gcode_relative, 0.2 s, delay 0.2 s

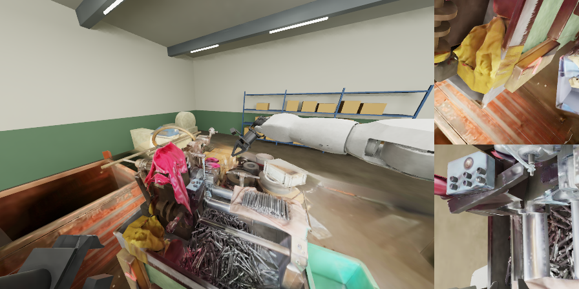R 711 -27 221, -17 68 -71, 79 -33 -51, 11. L 271 314 164, 55 -1 -83, -83 0 -55, 89. Base. Camera 142 58 487, 94 0 -35, 0 -100 0

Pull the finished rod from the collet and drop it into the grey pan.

T1 G91 G1 X0.0 Y0.0 Z0.0 A0.0 B0.0 C0.0 S11.3
M100 (base) 0.9 -0.4 0.0
